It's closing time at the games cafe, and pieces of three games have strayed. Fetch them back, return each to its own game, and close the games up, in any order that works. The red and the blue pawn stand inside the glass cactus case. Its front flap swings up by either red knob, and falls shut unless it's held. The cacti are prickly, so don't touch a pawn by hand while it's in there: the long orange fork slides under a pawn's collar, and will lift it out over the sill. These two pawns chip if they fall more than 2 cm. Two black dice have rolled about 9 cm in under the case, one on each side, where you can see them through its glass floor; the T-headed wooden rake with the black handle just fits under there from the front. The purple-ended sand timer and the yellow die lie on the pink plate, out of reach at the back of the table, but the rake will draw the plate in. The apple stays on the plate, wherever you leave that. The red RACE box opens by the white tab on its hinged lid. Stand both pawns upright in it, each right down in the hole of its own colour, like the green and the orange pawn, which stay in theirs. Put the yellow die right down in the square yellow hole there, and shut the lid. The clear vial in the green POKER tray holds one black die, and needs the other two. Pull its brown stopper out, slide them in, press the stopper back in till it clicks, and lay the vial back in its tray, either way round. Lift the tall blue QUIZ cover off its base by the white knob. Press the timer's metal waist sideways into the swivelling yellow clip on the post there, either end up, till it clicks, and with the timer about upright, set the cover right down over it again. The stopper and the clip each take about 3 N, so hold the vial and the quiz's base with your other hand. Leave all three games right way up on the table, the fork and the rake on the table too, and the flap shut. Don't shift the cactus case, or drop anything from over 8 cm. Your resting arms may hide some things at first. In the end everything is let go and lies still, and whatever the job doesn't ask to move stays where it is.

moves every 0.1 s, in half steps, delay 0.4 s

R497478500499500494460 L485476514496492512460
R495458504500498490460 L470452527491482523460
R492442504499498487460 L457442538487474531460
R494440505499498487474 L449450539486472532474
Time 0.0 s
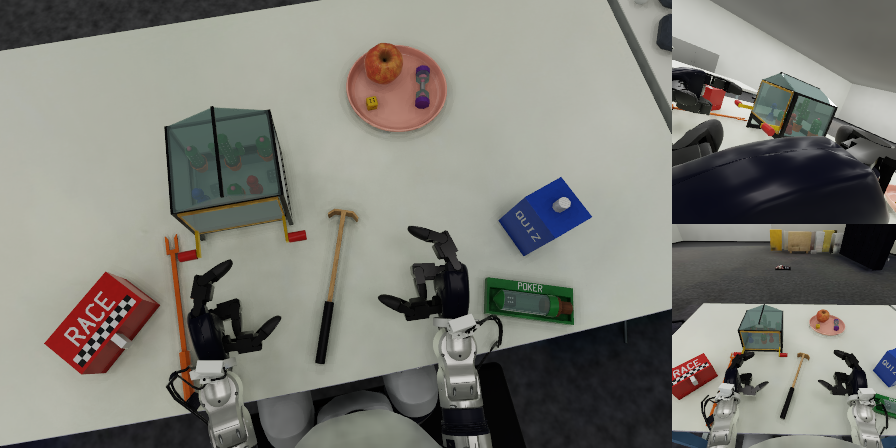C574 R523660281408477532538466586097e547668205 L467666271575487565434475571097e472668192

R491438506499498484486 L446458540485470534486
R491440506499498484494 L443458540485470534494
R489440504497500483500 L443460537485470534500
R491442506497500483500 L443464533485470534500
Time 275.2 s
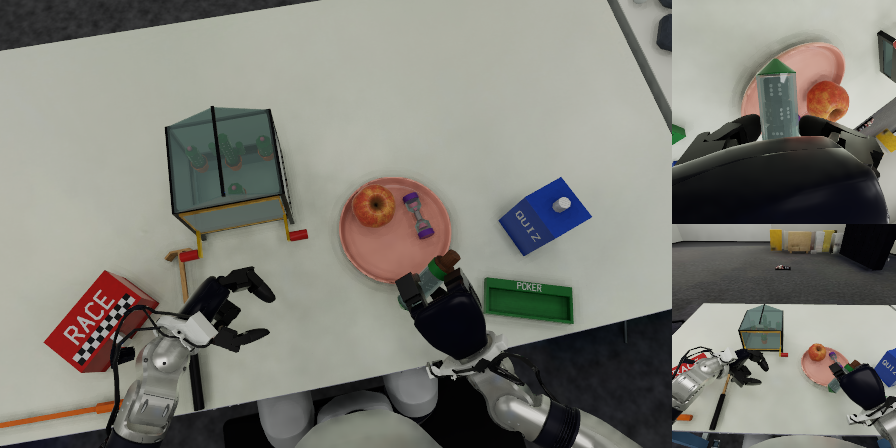C574 R534664274486576563422453540033e585644214 L472661262589544487512506599038e434644202

R572504506477534515490 L485494504
R580502507475534514490 L485494504502496504500
R581498508478532513490 L485494504502496504500
R556494509487520508490 L489496504
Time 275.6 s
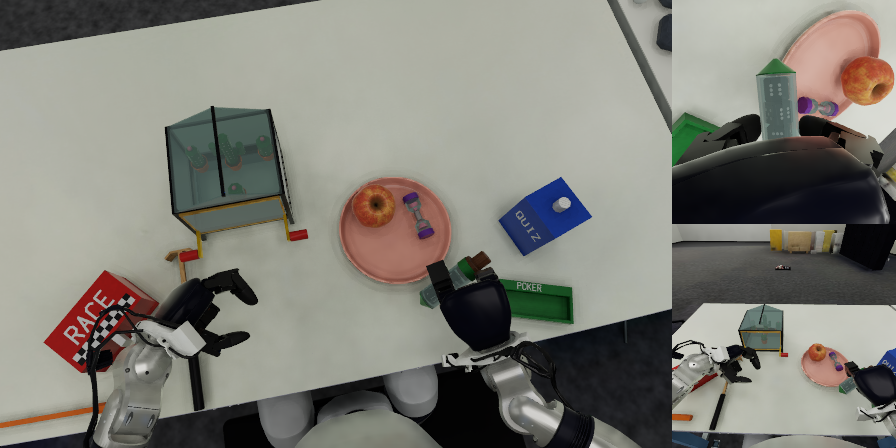C574 R544666275491585552437455563033e587641212 L467660261582556487516500599038e432640200

R557496510487522508490 L493498502
R570498509484526508490 L496498502
R560500507486520505490
R554500505485522507490
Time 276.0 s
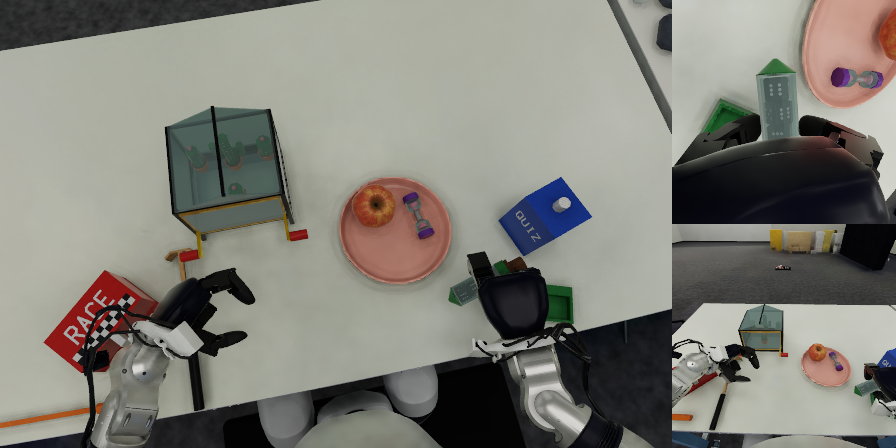C574 R557667275493592539455462581033e589636209 L466659261581557488515499599038e432640200

R555504503481526509490
R560514497476534509490
R553518492476534509490
R535512493484524505490
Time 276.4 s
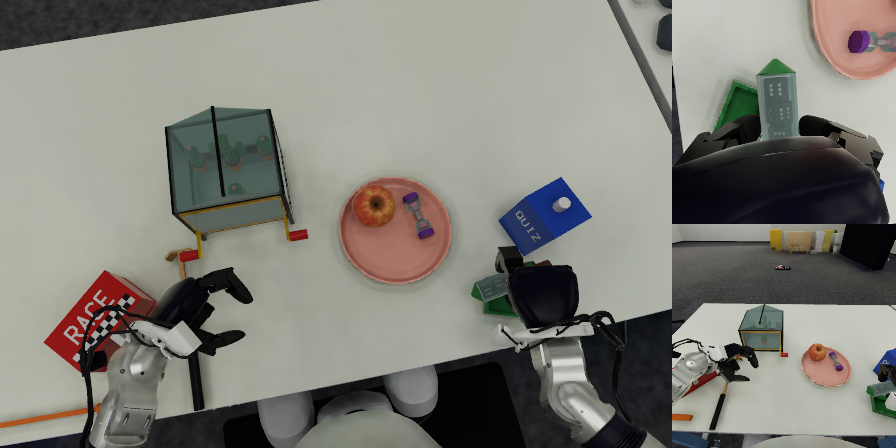C574 R566667276491595530468468589033e590633208 L465659262581558489514499599038e432639200

R526512492486522505490
R520514490486522505490
R518518489485522507490
R514514491490514503490
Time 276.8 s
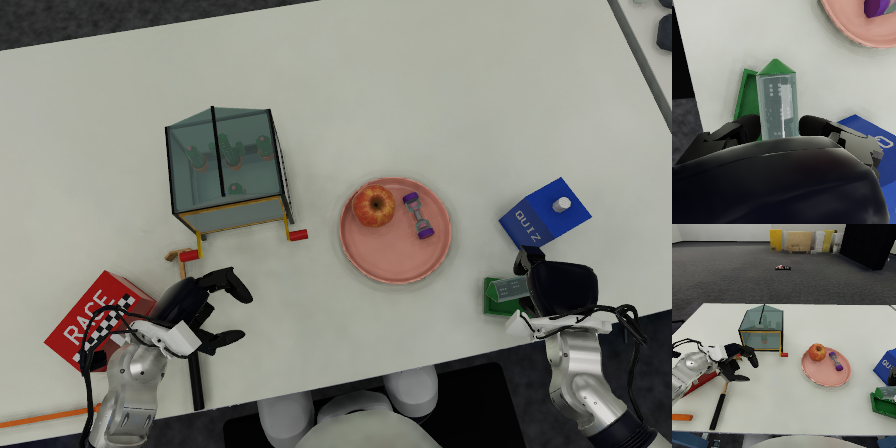C574 R573670275488598518486481597033e590633208 L465659262581558489514499599038e432639200

R512510494492512501490
R513510492492512501490
R513512492489514502490
R514512491490514500490
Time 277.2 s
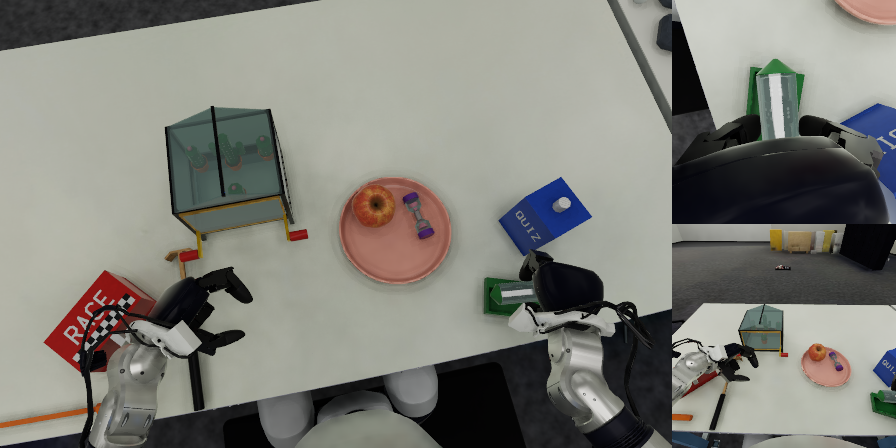C574 R575673273485598511498489599033e590634208 L465659262581558489514499599038e432639200

R513512492492514501490
R513510492493512500490
R511504498497506498490
R512500501
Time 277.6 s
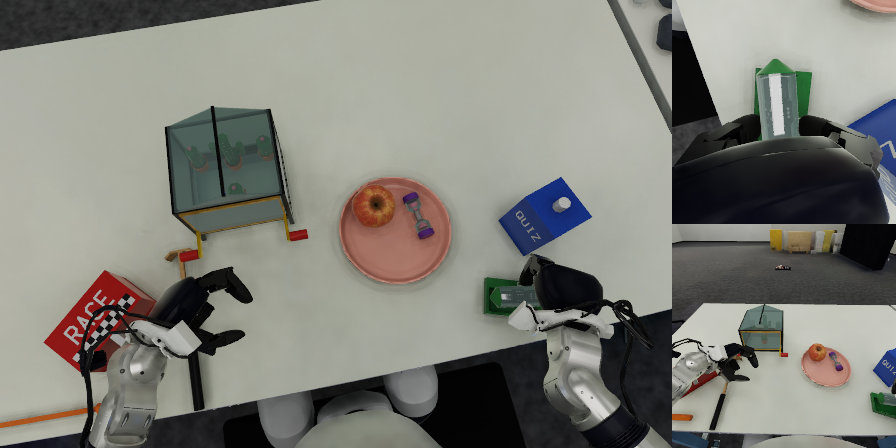C574 R576675271483598506505495600033e589635209 L465659262581558489514499599038e432639200

R510498503
R509498502
R509498502
R509498502
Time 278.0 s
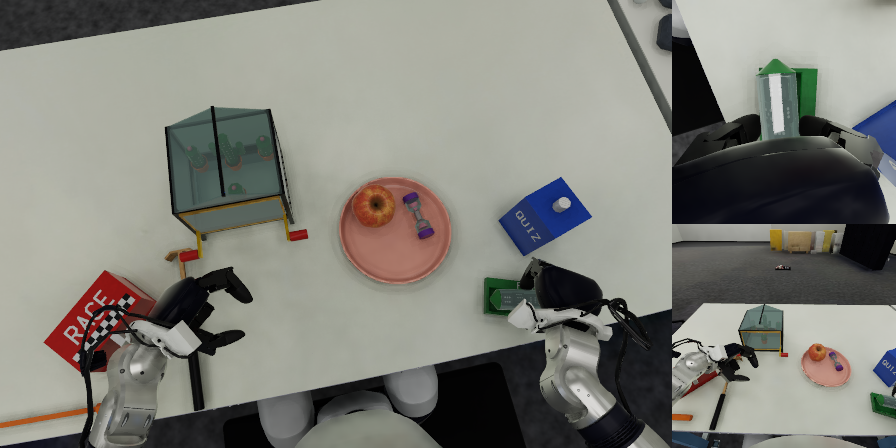C574 R577677270481598503510499599033e589636210 L465659262581558489514499599038e432639200

R508498503
R504498501
hold
hold
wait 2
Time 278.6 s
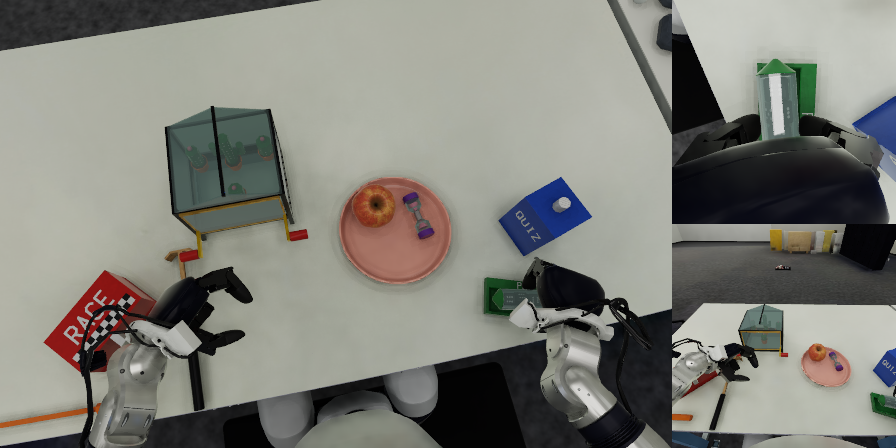C574 R578677270482598503511499599033e589636210 L465659262581558489514499599038e432639200

hold
R507510500500504500490
R513518499500508500490
R516524499499510502490
R510524500500506503490
R504520501
R500518500
R498518499
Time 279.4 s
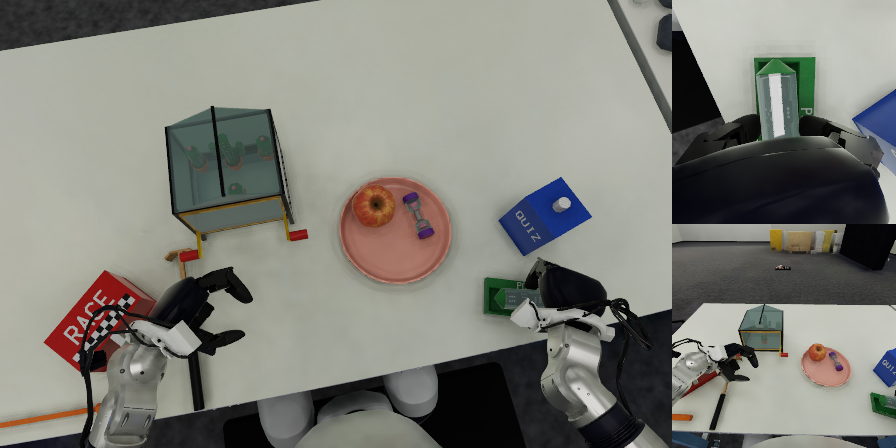C574 R579678270483599504514498599033e589637209 L465659262581558489514499599038e432639200

R499520502
R499518502
R497514500
R497508500
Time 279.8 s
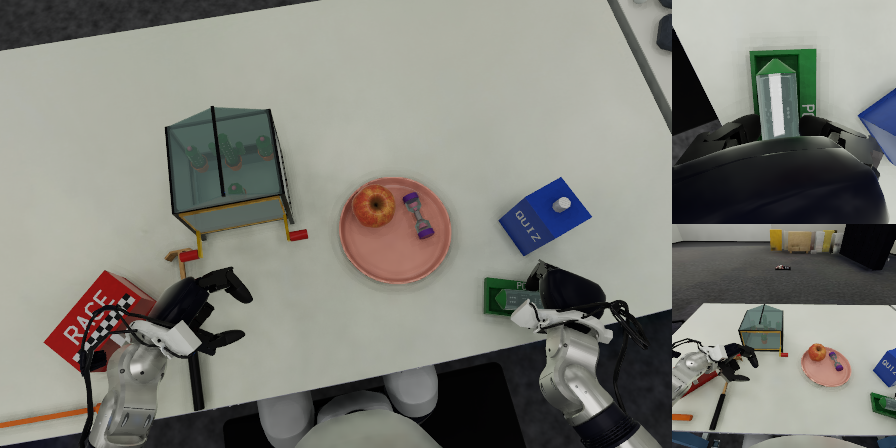C574 R580681270483598505516498599033e588638209 L465659262581558489514499599038e432639200

R497504500
hold
R497502500
hold
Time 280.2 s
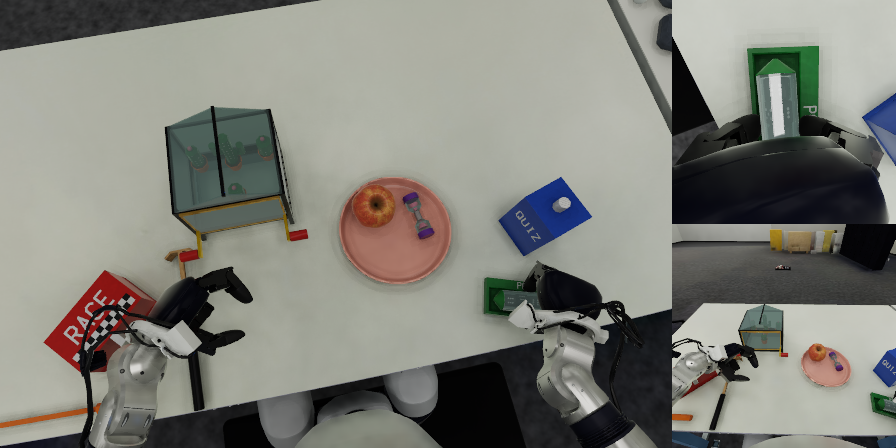C574 R580683270483598505516498599033e588640209 L465659262581558489514499599038e432639200

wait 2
R498502499500500500514
R500502500500500500514
R500502500498500499511
R500502500497500500507
R500502497497500500506
R501500498500500500505
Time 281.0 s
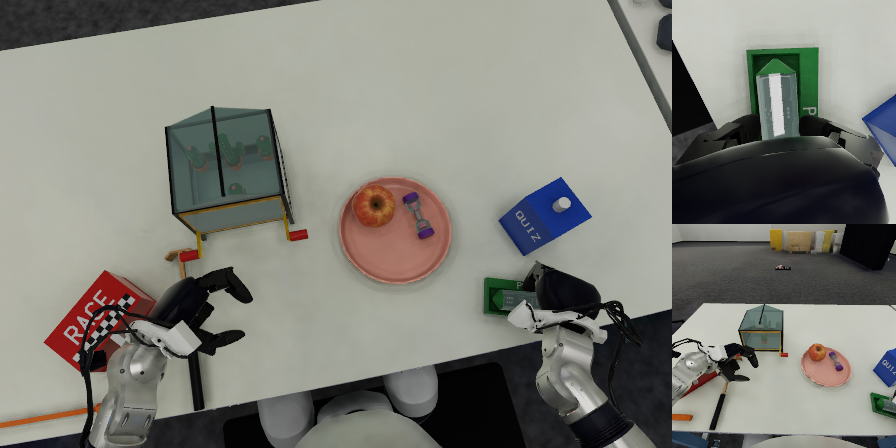C574 R580683271483598505515498599034e588640209 L465659262581558489514499599038e432639200

R501500498500500500505
R501500498500500500505
R501502498500500500505
R500468497500500500505
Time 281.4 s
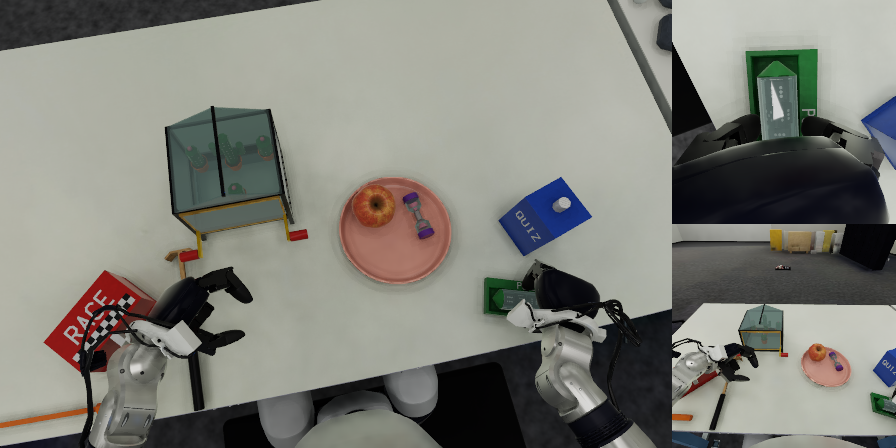C574 R580684271483598505515498599036e588640209 L465659262581558489514499599038e432639200

R500434497
R497400508500498497500
R497382520502498497500
R500378527502496494500
R499378534500496493500
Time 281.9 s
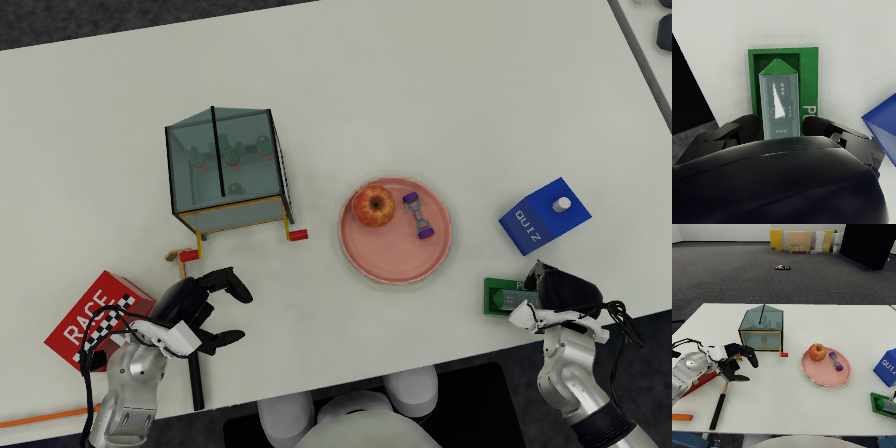C574 R580681270483599504515499599036e588638209 L465659262581558489514499599038e432639200

R501410536502496494500
R506444532
R511470528498500499500
R511474528498500496500
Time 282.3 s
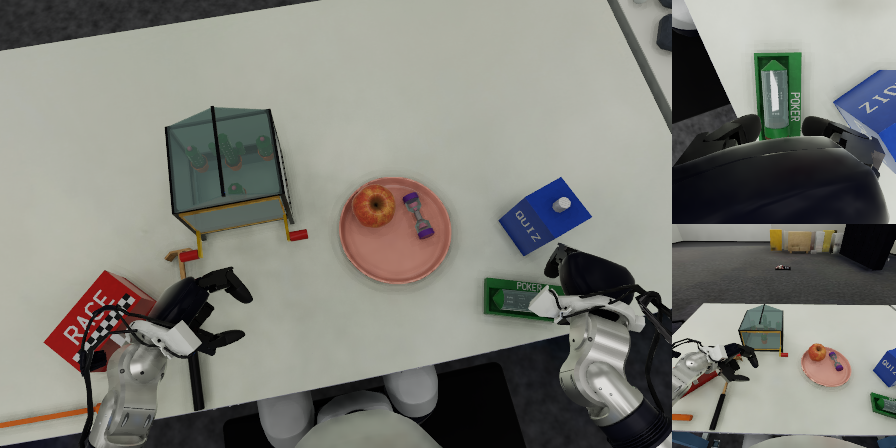C574 R581661273488599503512499599037e591627212 L465659262581558489514499599038e432639200

R513478527496502495500
R513480527496502495500
R516488536496500495500
R519496549496500492500
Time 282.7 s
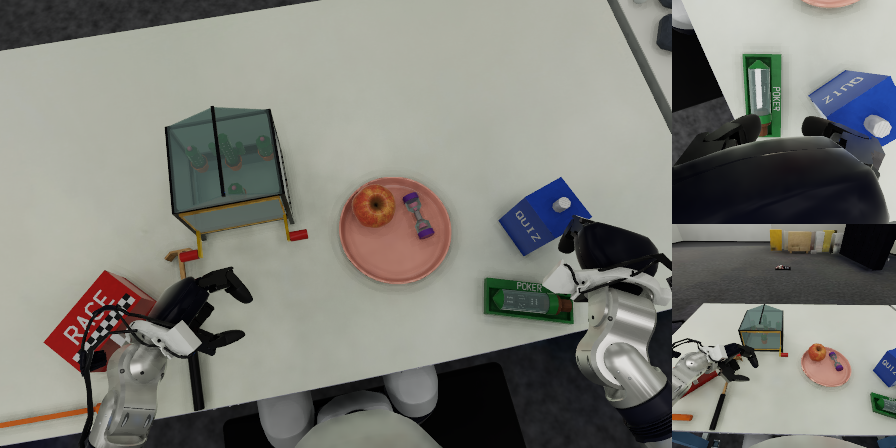C574 R581650279491599504510497599037e590621217 L465659262581558489514499599038e432639200

R520504554496500492500
R522508554494500491500
R521506533496502492500
R517506530498502493500
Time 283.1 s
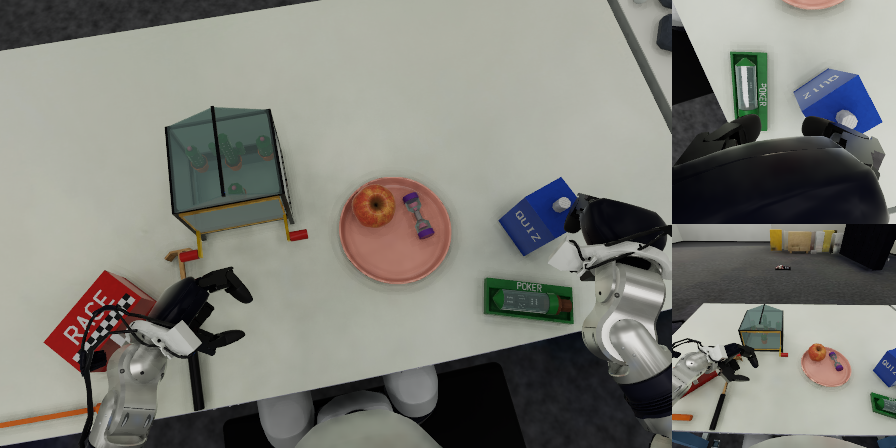C574 R582646286492600504509496600037e589620223 L465659262581558489514499599038e432639200

R512502531499500494500
R508500536
R509498522
R509498519501500496500
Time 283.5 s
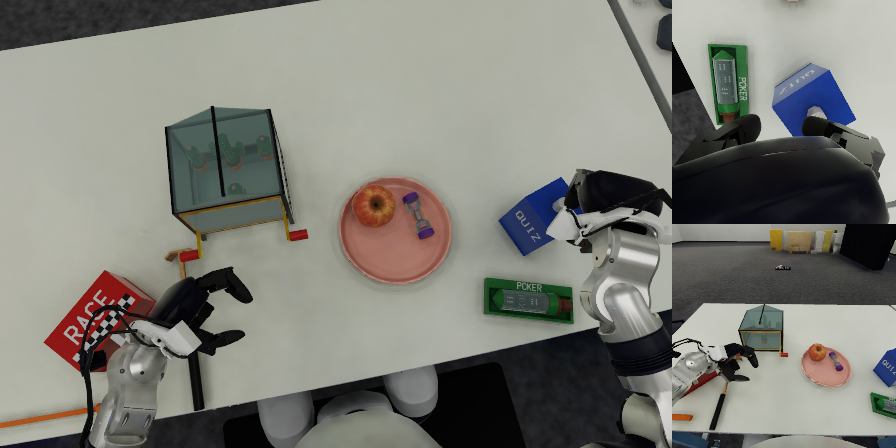C574 R584647294496600502508498600037e586624230 L465659262581558489514499599038e432639200

R506496519
R503496522
R505494521
R503494520504498498500
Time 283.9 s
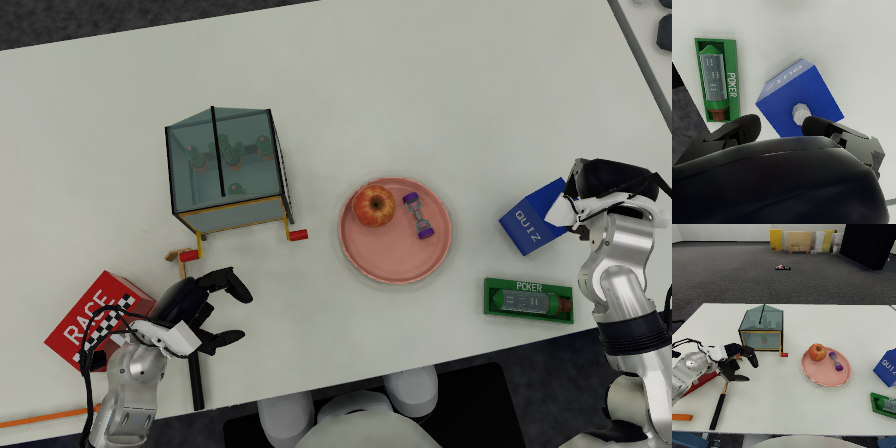C574 R585648299498600501508500600037e584625234 L465659262581558489514499599038e432639200

R503494520
R501492518
R501490513
R500490507
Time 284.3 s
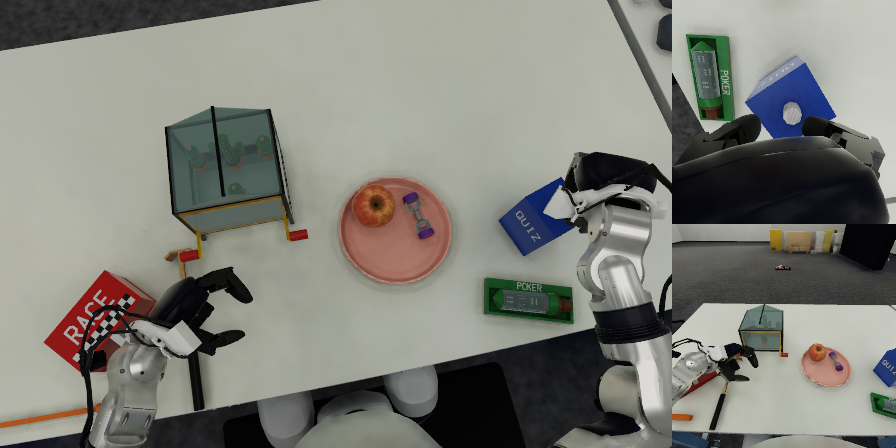C574 R586649301499600500507500600037e583626236 L465659262581558489514499599038e432639200

R498490506
R498490506
R498490506
R496492505
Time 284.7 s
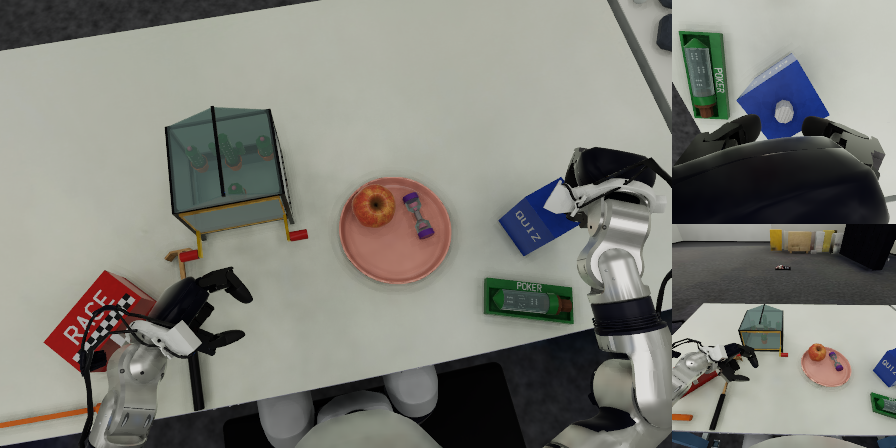C574 R587650303500600500507500600037e581626238 L465659262581558489514499599038e432639200

R498496503
hold
hold
hold
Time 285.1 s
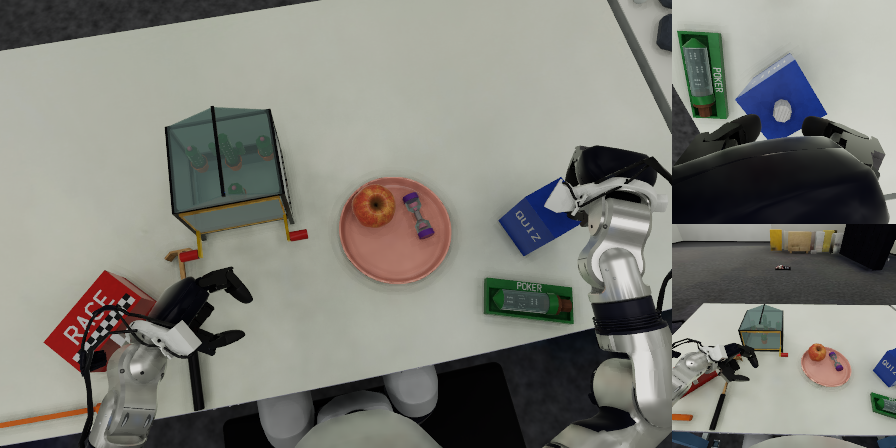C574 R587649304500600501506499600037e581626238 L465659262581558489514499599038e432639200

R497510500
R499520502
R500528500
R501526498
R502522497
R502520497
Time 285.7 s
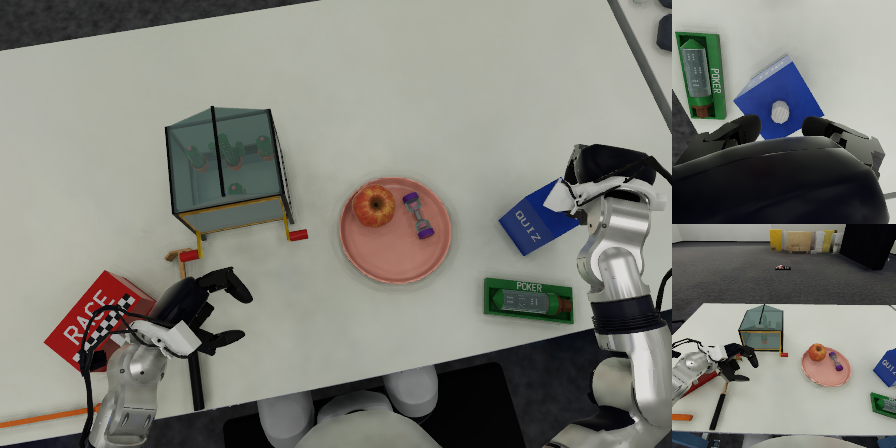C574 R586649304500600502506498600037e581626238 L465659262581558489514499599038e432639200

R501520498
R501520498
R501518498
R502512497
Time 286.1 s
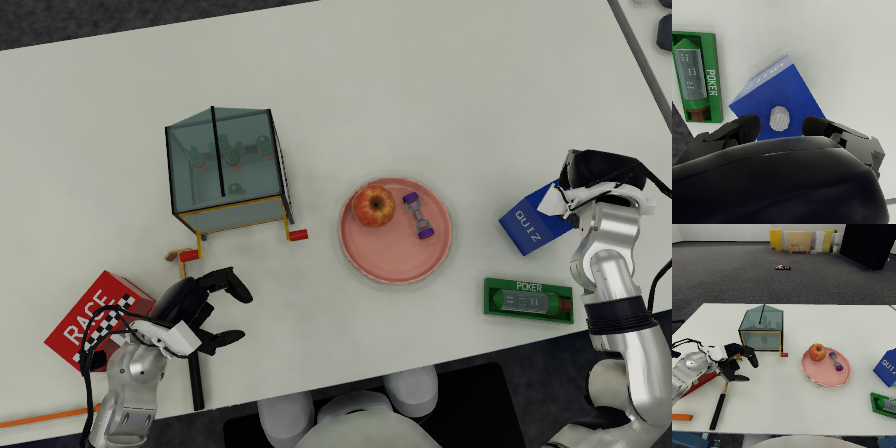C574 R586653304500600502506498600037e581628238 L465659262581558489514499599038e432639200

R501506498
R501504498
R501504498
R500504497
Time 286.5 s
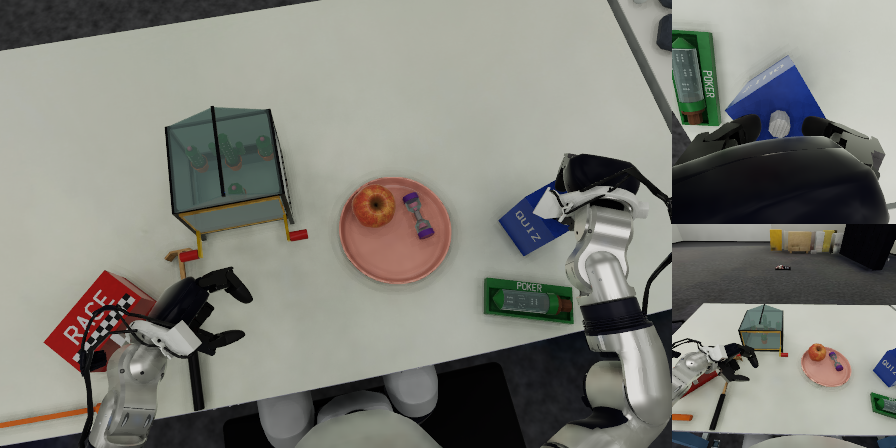C574 R586656304501600502506498600037e581629238 L465659262581558489514499599038e432639200

hold
hold
hold
hold
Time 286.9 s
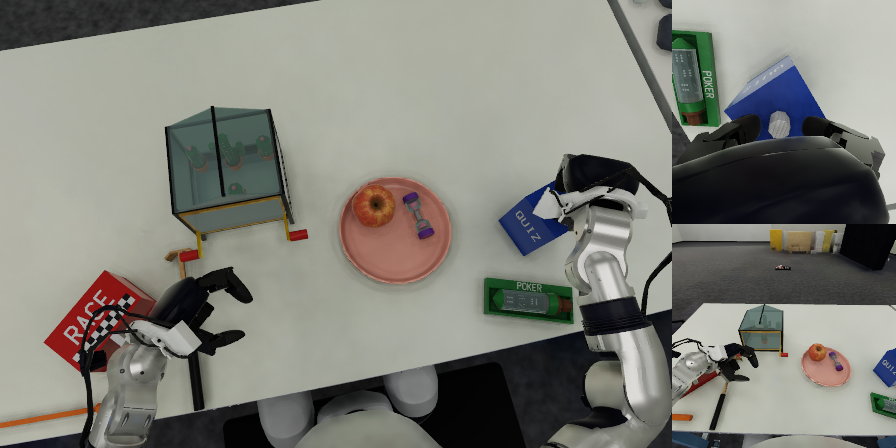C574 R586656304500600502506498600037e581629238 L465659262581558489514499599038e432639200

hold
R500500500498500499461
R500500500498500499461
R503500500498500499475
R502498501501500498486
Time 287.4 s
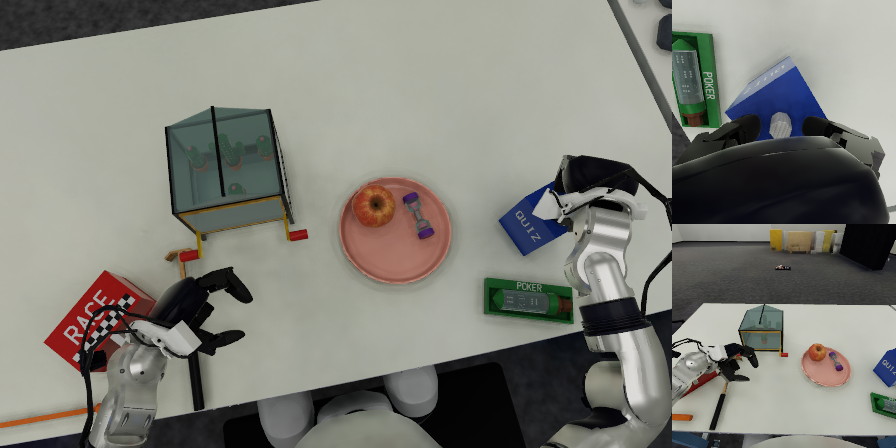C574 R586656304500600502506498600037e581629238 L465659262581558489514499599038e432639200

R502498501500500500486
R502498501500500500486
hold
hold
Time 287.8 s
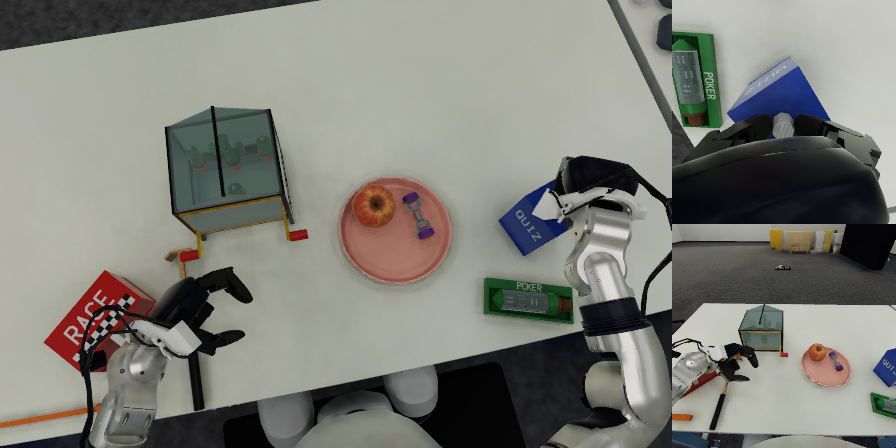C574 R586657304500600502506498600017e581629238 L465659262581558489514499599038e432639200

hold
hold
R500484500
R500470500
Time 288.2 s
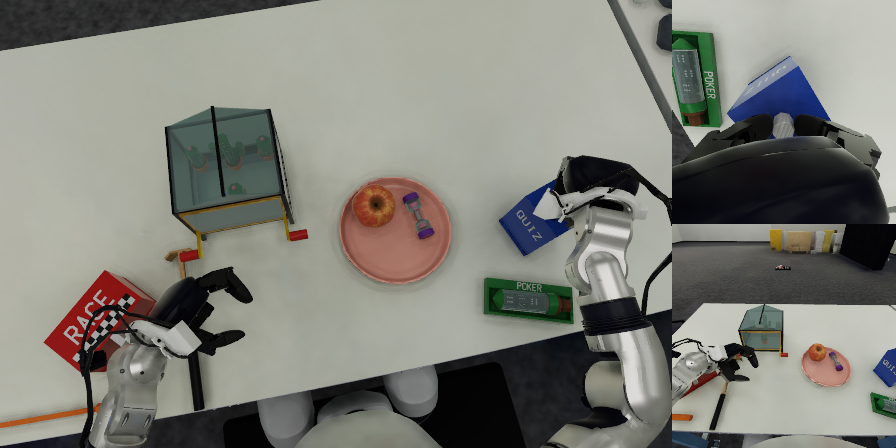C574 R586657304500600501506499600017e581629238 L465659262581558489514499599038e432639200

R501440498
R501416498
R500404497
R502406494
R506408492
R506410492
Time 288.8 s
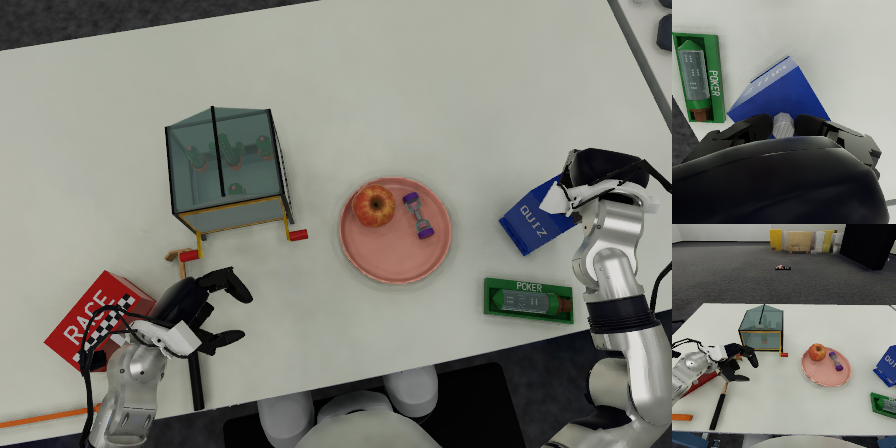C574 R586649304499600502506498600017e581626238 L465659262581558489514499599038e432639200

R525442486496514499490
R541476478494526498490
R555500473496536499490
R560502472500544500490
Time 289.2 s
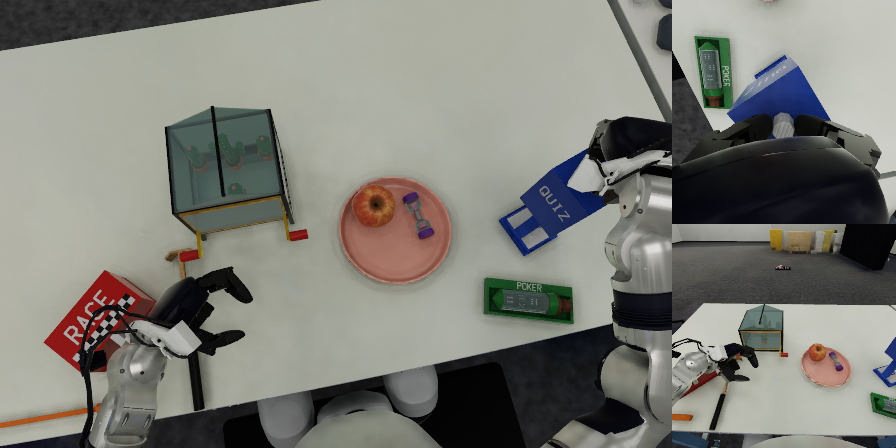C574 R585630304499600504506496600017e580618240 L465659262581558489514499599038e432639200

R563506472500546500490
R564512470497546500490
R565514469497546500490
R565514469497546500490
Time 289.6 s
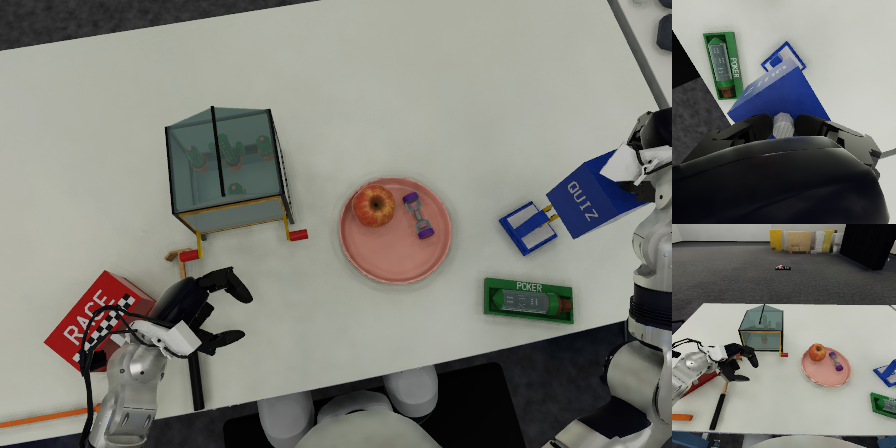C574 R592624301500600502521498598017e579615241 L465659262581558489514499599038e432639200

R567528467498546499490
R565540469498546499490
R548562478498532499490
R532574487500522497490
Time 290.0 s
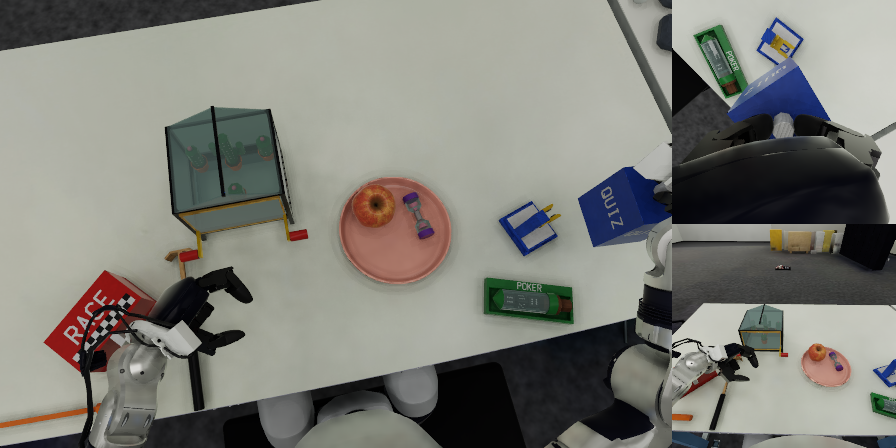C574 R603625296500600503546498589017e580615240 L465659262581558489514499599038e432639200

R515570493498512499490
R503566502
R500568503
R500566500
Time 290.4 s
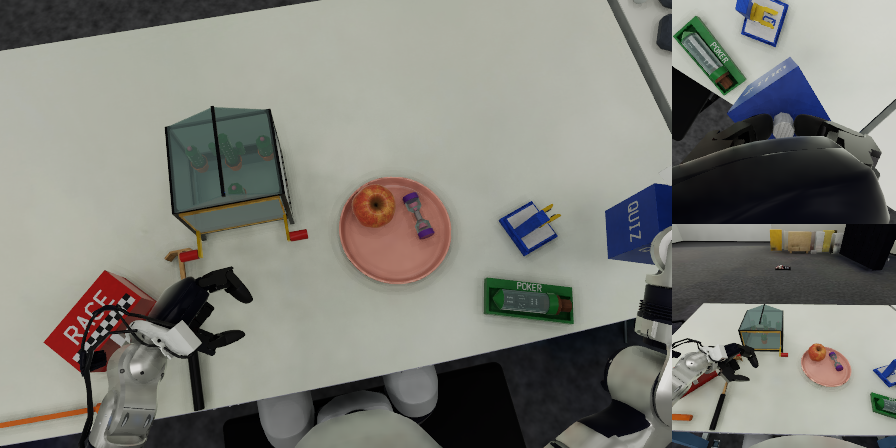C574 R613633291501600502566498575017e580617240 L465659262581558489514499599039e432639200

R499538502
R500530503
R502534501
R502538497
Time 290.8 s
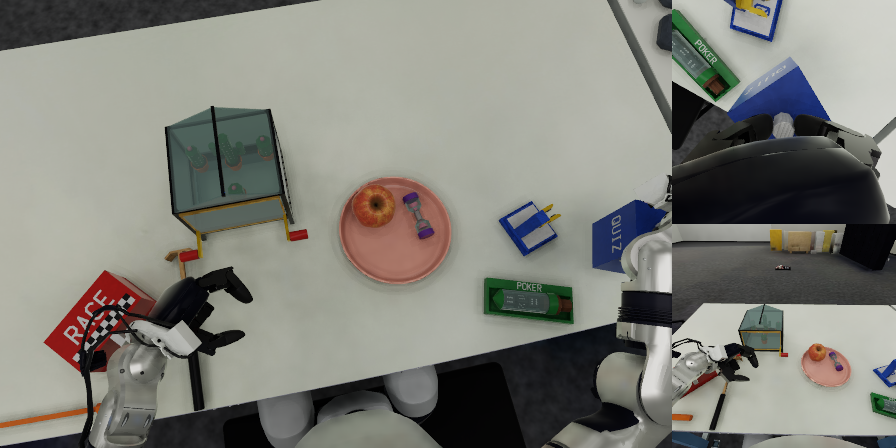C574 R614646291501600501569499572017e581623239 L465659262581558489514499599039e432639200

R504532495
R502526497
R501520498
R502518497
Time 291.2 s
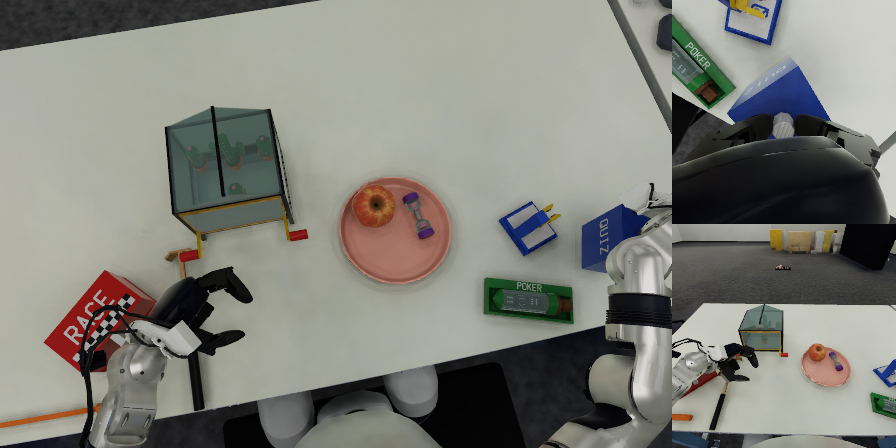C574 R614652292501600502569498573017e581627239 L465659262581558489514499599039e432639200

R504520495
R504522495
R502520497
R504514495
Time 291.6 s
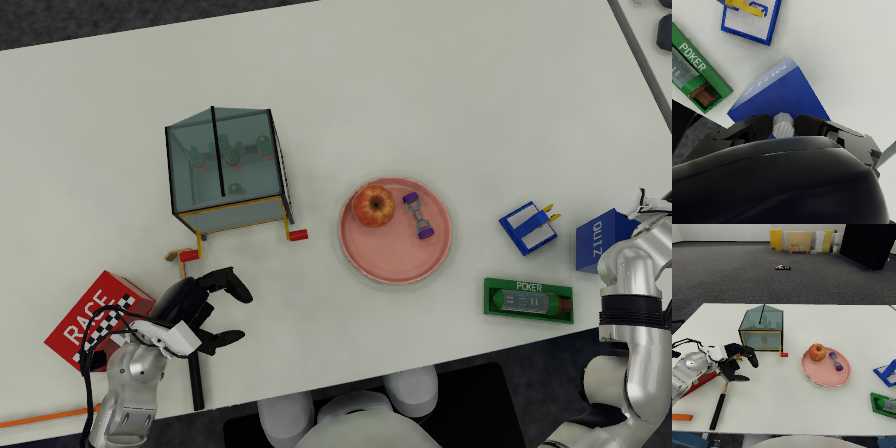C574 R614655292500600502569498573018e580629239 L465659262581558489514499599039e432639200

R504510495
R504506495
R504506495
R502506497
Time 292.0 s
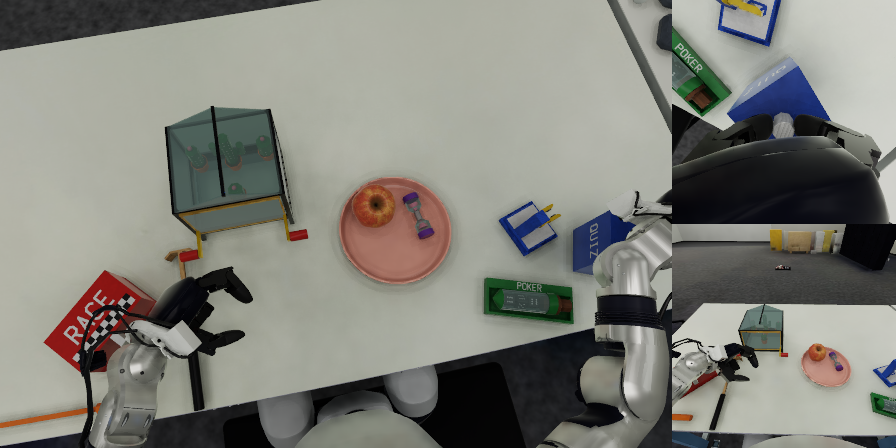C574 R614658292500600503569498573018e580630239 L465659262581558489514499599039e432639200

R502506497
R502504497
hold
hold
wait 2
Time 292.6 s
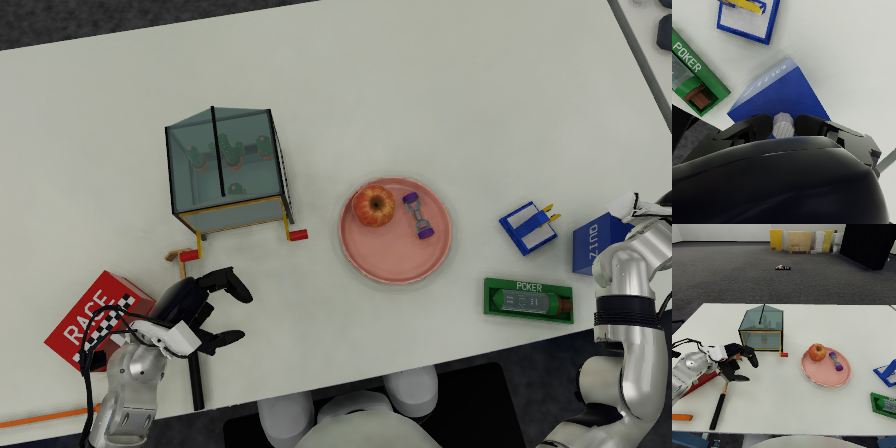C574 R614658291500600502569498572018e580630239 L465659262581558489514499599039e432639200

R500500500500500500528
R500500500500500500528
R500500500500500500521
R500500500500500500515
R500464500500496500510
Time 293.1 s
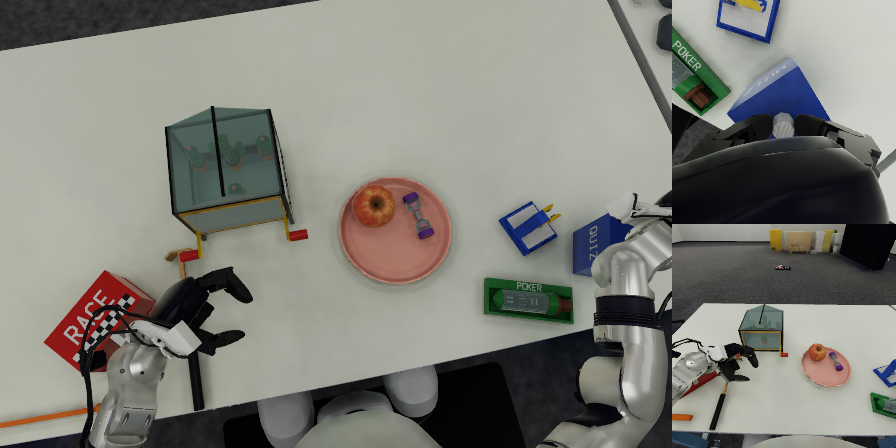C574 R614659291501600502569498572018e580630239 L465659262581558489514499599039e432639200

R498430499500492500508
R484440505500476500506
R467472511500462500506
R457496515500454503505
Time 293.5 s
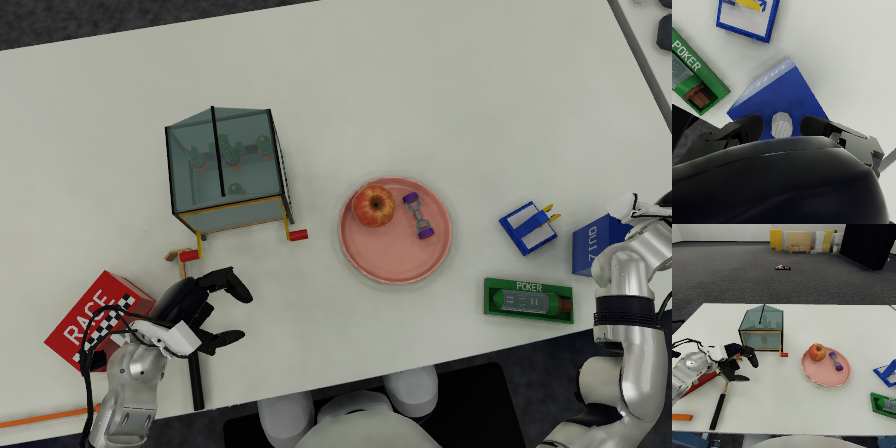C574 R614658291501600502569498572033e580630238 L465659262581558489514499599039e432639200

R453498520502454504505
R453498520503454502505
R454498518503454502505
R455498517505454504505
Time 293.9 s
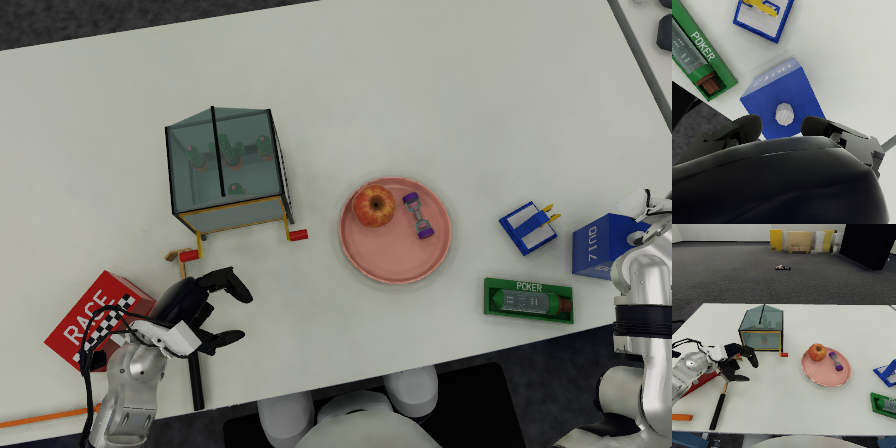C574 R612651291501600501558499582035e583626235 L465659262581558489514499599039e432639200

R454498518504454505500
R454498518504454505500
R456498520502454504500
R458500516503454502500
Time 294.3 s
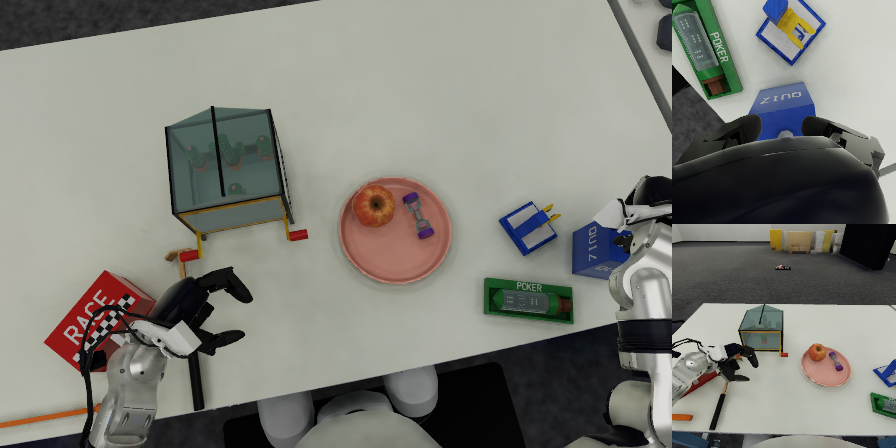C574 R604652294500600500533500594035e585626232 L465659262581558489514499599039e432639200

R459502515502456504500
R455502517504454505500
R455504517502456507500
R455504517502458507500
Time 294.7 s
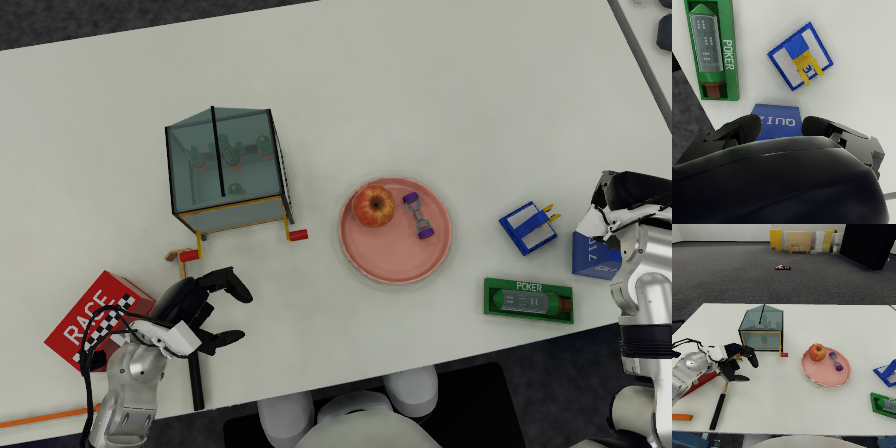C574 R597653296499600499506501600036e586626231 L465659262581558489514499599039e432639200

R462502514502464507500
R470502510502470504500
R477504508502476504500
R481504509502480504500
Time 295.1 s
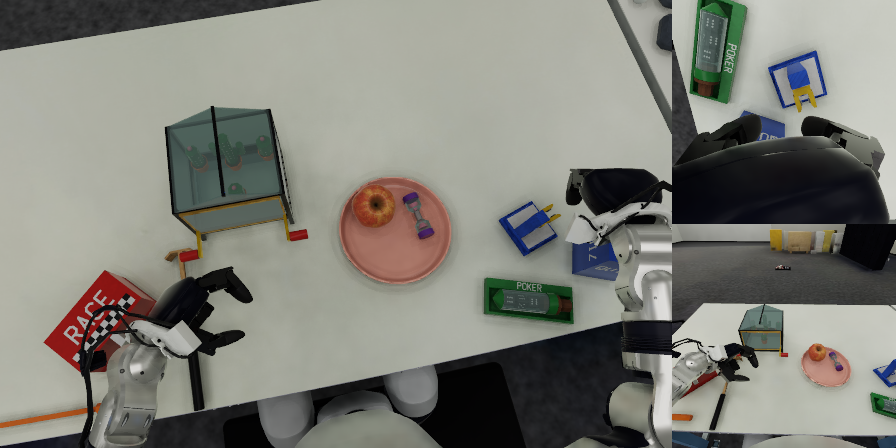C574 R590655299498600499479501598036e585627232 L465659262581558489514499599039e432639200

R484504508502482504500
R482504507502484504500
R482504507502484504500
R484502508504486505500
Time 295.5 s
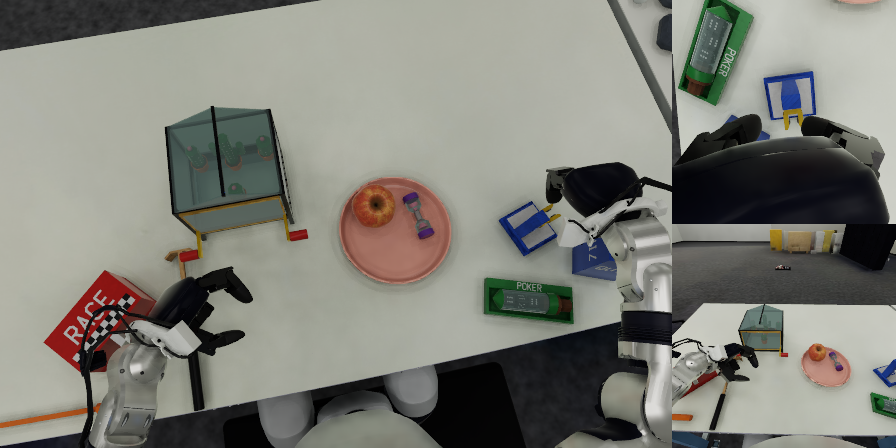C574 R585656300497600498462500592036e584627234 L465659262581558489514499599039e432639200

R489498504502492504500
R493496502502496504500
R492492504
R494492505
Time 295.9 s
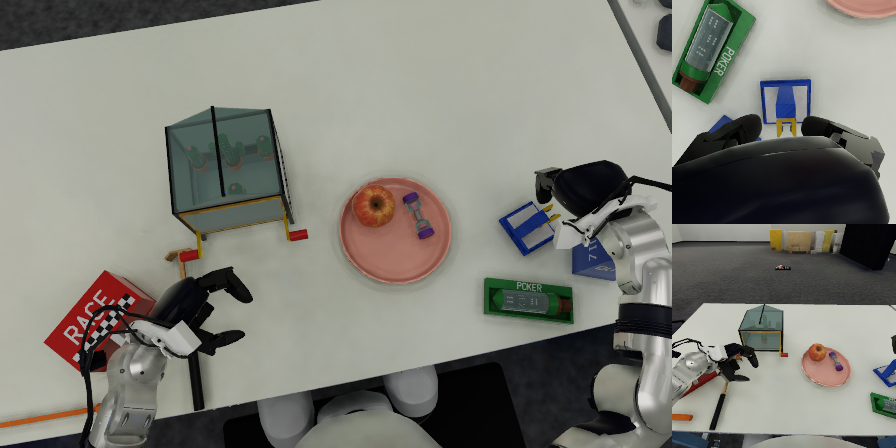C574 R583658301497600498453501588036e582628236 L465659262581558489514499599039e432639200

R494492505
R494492505
R495494504
R495494504
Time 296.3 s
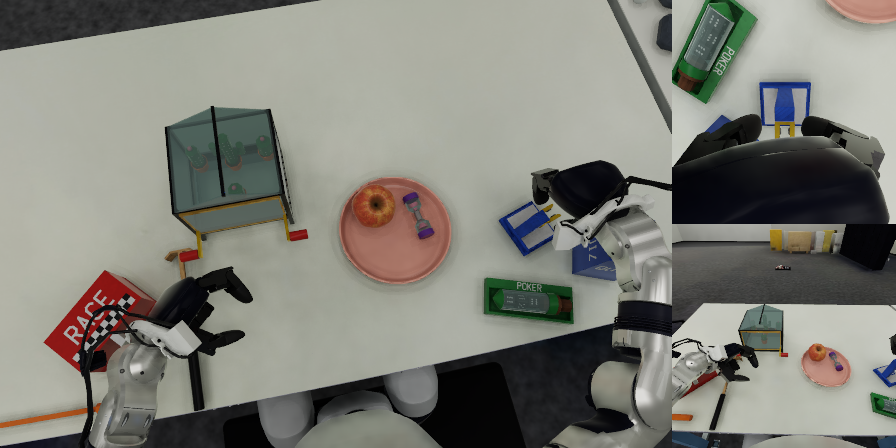C574 R582659301497600497451501587036e582628237 L465659262581558489514499599039e432639200

R496496502
hold
hold
hold
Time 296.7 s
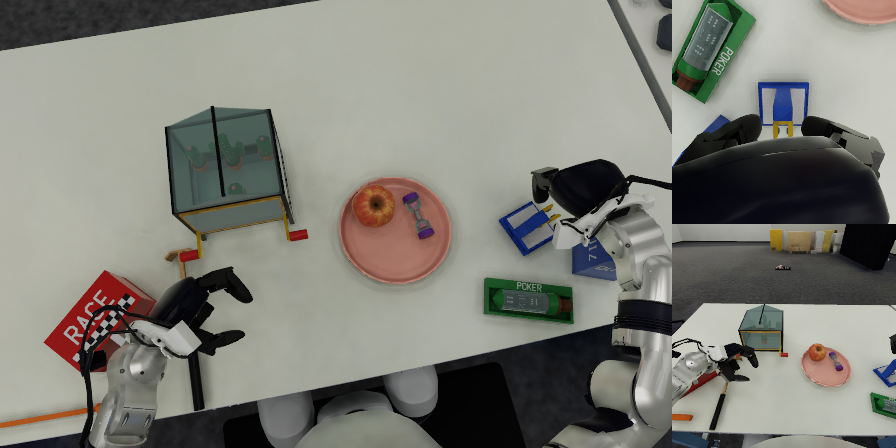C574 R582658301496600498450500587036e582628237 L465659262581558489514499599039e432639200

hold
R500510500
R500522500
R503522500
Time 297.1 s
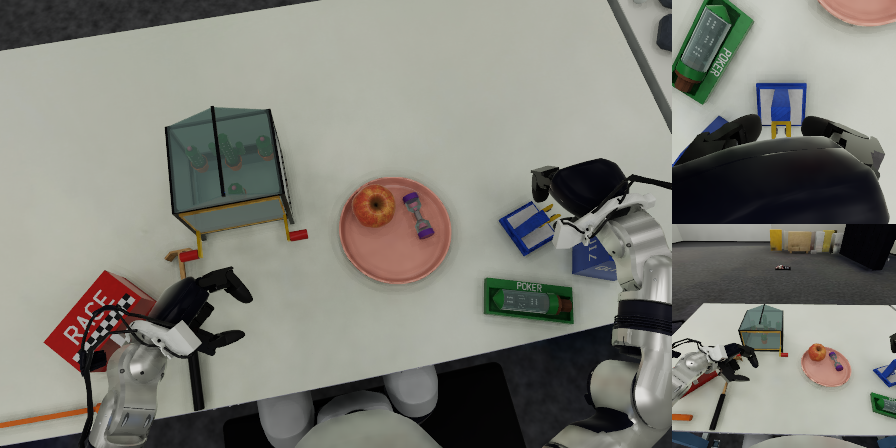C574 R582658302495600499450499587036e581628237 L465659262581558489514499599039e432639200

R507524498
R506526495
R504526495
R504520495
R504518498
